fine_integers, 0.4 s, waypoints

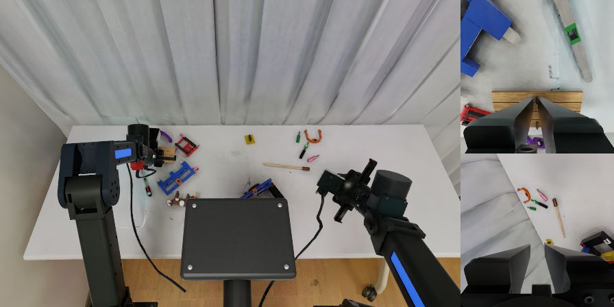R 338 -274 212, 76 12 -64, -62 40 -67, 19. L 498 285 18, 42 -3 -91, 8 100 0, 5. Camera 21 13 852, 52 1 -85, 2 -100 0
33811,-27445,21166,-13091,18999,-4713,1892,49804,28463,1837,1010,27097,-261,461

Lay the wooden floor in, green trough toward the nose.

33817,-27453,21185,-13096,18996,-4719,1967,49664,28440,4755,1014,27107,-264,0
